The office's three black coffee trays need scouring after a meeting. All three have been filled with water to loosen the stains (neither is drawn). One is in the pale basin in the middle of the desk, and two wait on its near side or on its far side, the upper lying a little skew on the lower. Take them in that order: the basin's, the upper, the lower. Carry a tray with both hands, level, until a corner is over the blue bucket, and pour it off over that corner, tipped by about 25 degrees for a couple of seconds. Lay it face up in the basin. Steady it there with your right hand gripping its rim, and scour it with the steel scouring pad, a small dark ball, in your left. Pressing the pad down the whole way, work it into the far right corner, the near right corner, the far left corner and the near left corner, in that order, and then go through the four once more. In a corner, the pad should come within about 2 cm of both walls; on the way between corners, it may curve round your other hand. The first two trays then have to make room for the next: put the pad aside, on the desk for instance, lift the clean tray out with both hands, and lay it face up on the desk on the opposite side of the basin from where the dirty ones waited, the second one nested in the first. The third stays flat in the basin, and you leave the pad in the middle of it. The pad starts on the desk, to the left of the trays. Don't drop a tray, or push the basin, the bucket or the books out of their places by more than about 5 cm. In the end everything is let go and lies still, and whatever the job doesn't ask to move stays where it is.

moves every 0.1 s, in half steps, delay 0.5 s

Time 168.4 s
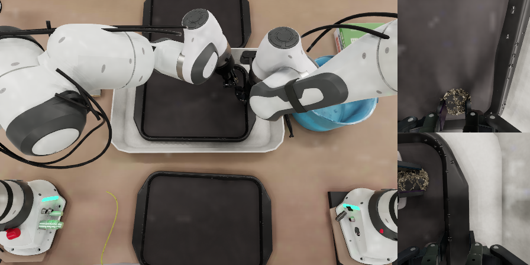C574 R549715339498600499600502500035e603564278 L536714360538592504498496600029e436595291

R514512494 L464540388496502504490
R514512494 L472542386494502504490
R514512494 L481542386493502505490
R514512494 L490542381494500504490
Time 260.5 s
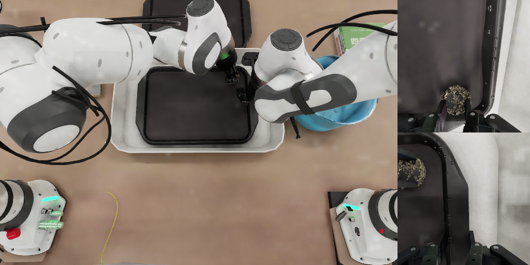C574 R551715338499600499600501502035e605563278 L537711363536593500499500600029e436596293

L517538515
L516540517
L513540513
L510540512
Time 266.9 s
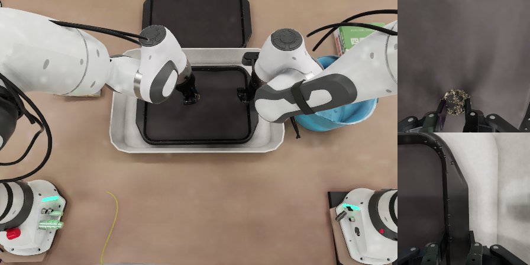C574 R551715338499600499600501503034e605563278 L499714345526597503496498600029e424573283

L393526527496504512490
L410524516496504512490
L406524518496504512490
L409526517496504512490
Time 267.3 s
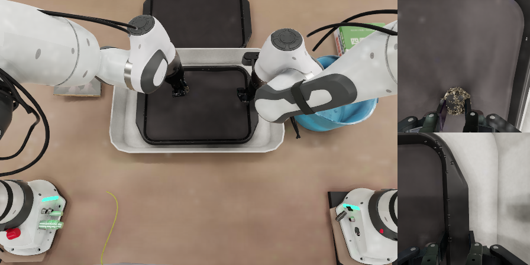C574 R551715338499600499600501503034e605563278 L489714352522597503496498600029e422572284

L408526519496504512490
L413524517496504509490
L422524513496504509490
L436524504496504507490
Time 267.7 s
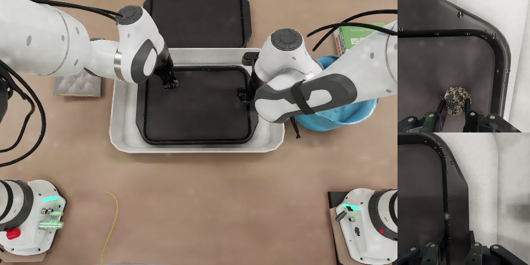C574 R551715338499600499600501503034e605563278 L479714359520598503496497600029e419571286

L445522499496504507490
L448522501499502506490
L449522504499502506490
R504500502 L451522505499502506490
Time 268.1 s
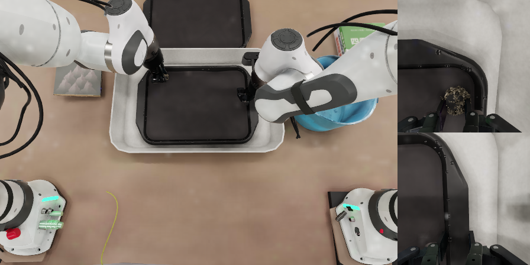C574 R551715338499600499600501503034e605563278 L471714364517599503496497600029e417571288

R505500503 L450522506
R505500503 L448522510
R505500503 L447522512
R505500503 L448522515
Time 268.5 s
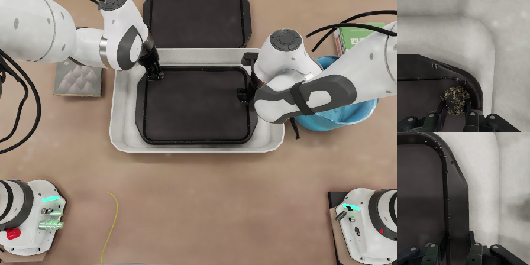C574 R551715337498600500600502502034e605563278 L466714366516599502497499600029e416571289

R505500503 L451522514
R506500501 L456524512
R506500501 L460524509
R506500501 L462524508
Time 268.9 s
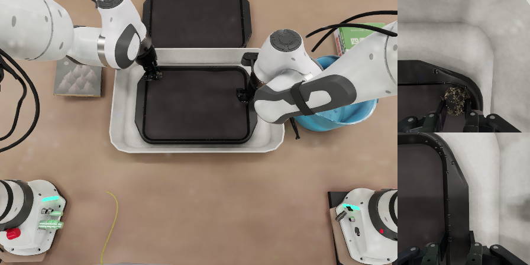C574 R550715337498600500600502502034e605563278 L464714366515599501497500600029e415571290

R506500501 L462524508
R506500501 L462524508
R506500501 L462524508
R506500501 L464524509
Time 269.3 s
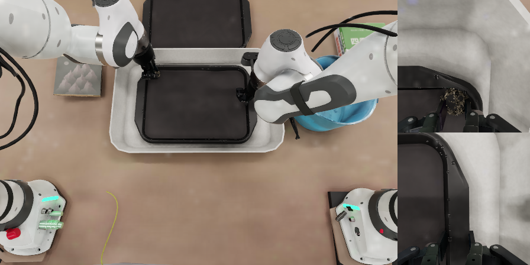C574 R550715338498600500600502502034e605563278 L463714367515599500497500600029e414570290

R506504501 L464524482
R506506501 L466522456
R506506501 L467522428
R506508501 L470522398
R506510501 L471522374
R506510501 L471522392
R506512501 L472524386
R506512501 L473524384
R506514501 L474524373
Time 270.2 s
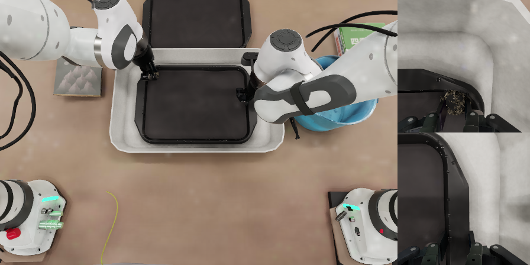C574 R550715338498600500600502503034e605563278 L462714365515599502498499600029e414569289

R506514501 L472522390
R506516501 L470522385
R506518501 L472522381
R506518501 L472522372
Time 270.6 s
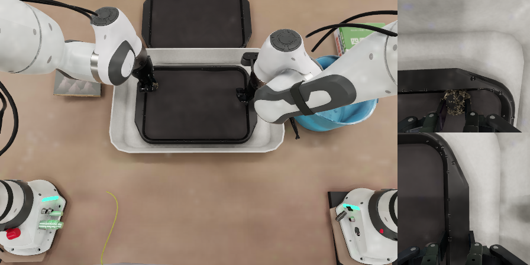C574 R550715338498600500600502503034e605563278 L462714353515599502499498600029e413565284

R506520501 L472522390
R506520501 L471522387
R506520501 L470522385
R506520501 L469522382
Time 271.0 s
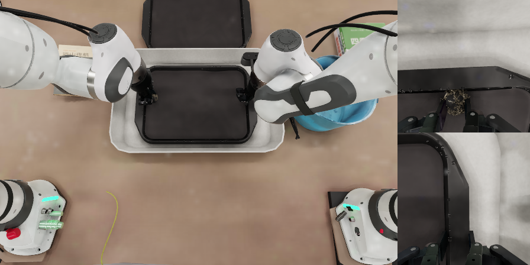C574 R550715338498600500600502503034e605563278 L462714343515599502499498600029e411563280

R506520501 L469522382
R506520501 L468522388
R506518501 L468522402
R506520501 L467522414
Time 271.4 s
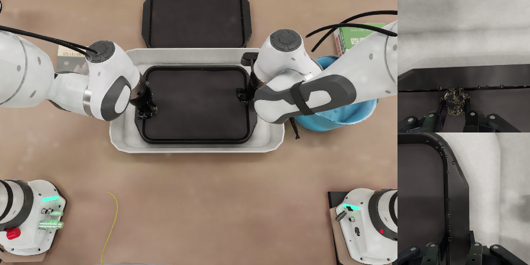C574 R550715338498600500600502503034e605563278 L462714329515599502499498600029e410560274

R506520501 L468520426
R506520501 L468520430
R506520501 L488520461501498503490
R506520501 L508520488
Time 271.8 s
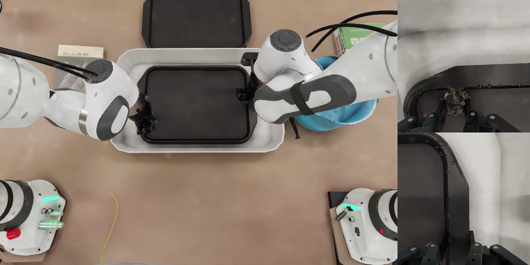C574 R550715338498600500600502503034e605563278 L463714317516599501499499600029e409557270

R506520501 L531520513500498500490
R506520501 L553520533499498497490
R506520501 L565522544
R506520501 L572524553499498497490
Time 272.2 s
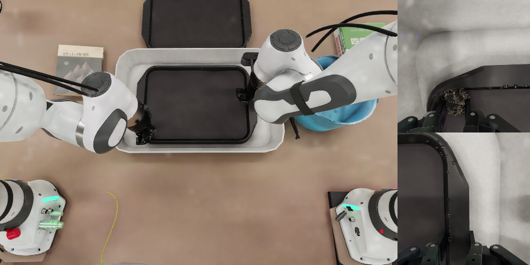C574 R550715338498600500600502503034e605563278 L463714310516599501499499600029e408557267

R506520501 L574526559499498497490
R506520501 L576528562497498496490
R506520501 L554528545
R506520501 L553528546498498499490
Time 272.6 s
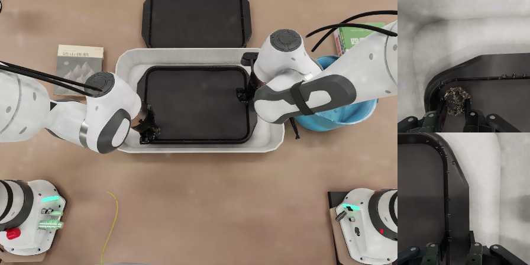C574 R550715338498600500600502503034e605563278 L467714311517598502499498600029e410557268

R506520501 L557528548498498499490
R506520501 L569528554499500497490
R506520501 L553526542
R506520501 L556528545498498499490
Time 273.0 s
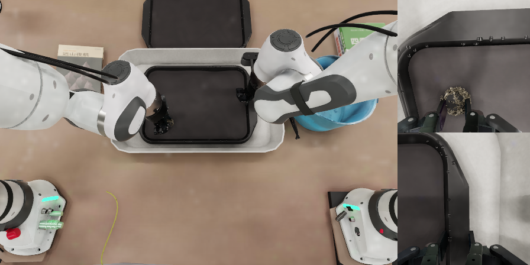C574 R550715338498600500600502503034e605563278 L479713320521598502499498600029e414561271

R506520501 L559530547496498498490
R506520501 L569528554497498496490
R506520501 L553528542
R506520501 L556530545
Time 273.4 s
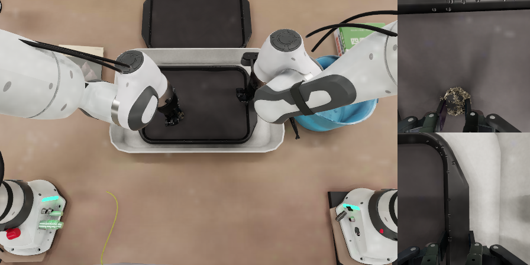C574 R550715338498600500600502503034e605563278 L486713326523597502498498600029e418564274

R506520501 L562530546498500499490
R506520501 L572530553497500496490
R506520501 L556530541
R506520501 L558532544
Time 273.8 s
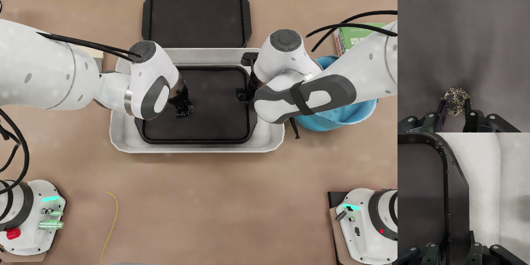C574 R550715338498600500600502503034e605563278 L496713334526596502498498600029e422569278

R506520501 L564532547499498497490
R506520501 L574530554499498497490
R506520501 L557532542
R506520501 L560534545498500499490
